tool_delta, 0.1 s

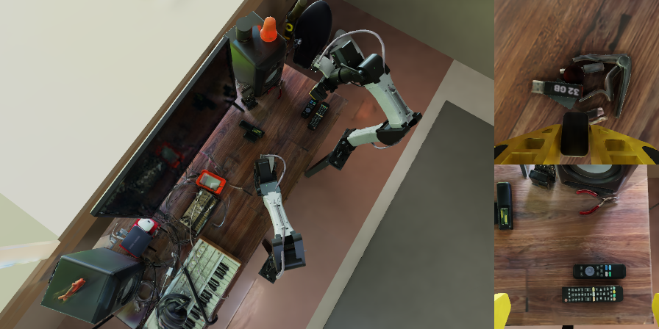R 288 926 522, -40 88 27, 56 0 83, 94. L 83 1162 205, 4 89 44, 100 0 -8, 17. Camera 1251, 0 98 20, 100 0 0

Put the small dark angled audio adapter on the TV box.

R500500500 L510500486500505501483
